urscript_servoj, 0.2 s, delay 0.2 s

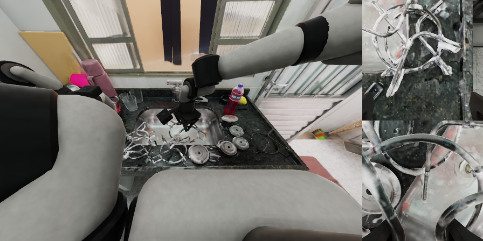R joints -102 30 -88 -118 30 39 -58, 351 42 158, -5 5 -100, 85 53 -2, 43. L joints -39 129 -42 -124 40 -22 -72, 321 354 217, -1 -43 -90, -100 1 0, 80. Torso joints 699. Base. Camera 64 58 488, 69 -1 -72, 0 -100 1
servoj([-1.7764, 0.5294, -1.5365, -2.0646, 0.5170, 0.6766, -1.0092]) # right
rq_move(132) # right
servoj([-0.6879, 2.2529, -0.7254, -2.1597, 0.6998, -0.3901, -1.2543]) # left
rq_move(29) # left
set_torso([0.699])
set_base([0.000, 0.000, 0.0000])

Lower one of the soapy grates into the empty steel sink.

servoj([-1.7464, 0.5642, -1.5336, -1.9481, 0.5194, 0.6870, -1.0242]) # right
rq_move(255) # right
set_base([0.000, 0.000, -0.0004])
